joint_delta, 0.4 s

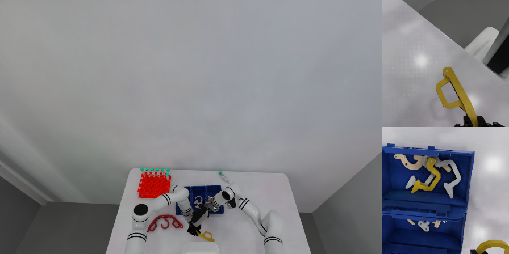R joints 58 101 -116 -63 70 73 125, 382 -15 109, 3 41 -91, -99 -9 -7, 6. L joints -76 -100 -34 -48 -109 75 274, 273 11 98, -32 -27 -91, -69 72 2, 12. Camera -58 28 1317, 68 1 -73, -1 -100 -2

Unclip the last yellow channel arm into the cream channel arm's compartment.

R545505460428337493757494 L561553504424508452441488
